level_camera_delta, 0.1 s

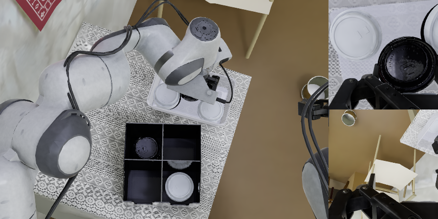R 345 829 294, -2 88 48, -100 2 -8, 88. L 89 1184 469, -1 100 -2, -93 0 36, 79. Camera 1221, 0 95 31, 100 0 0

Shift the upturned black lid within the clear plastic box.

L505510507502499499481
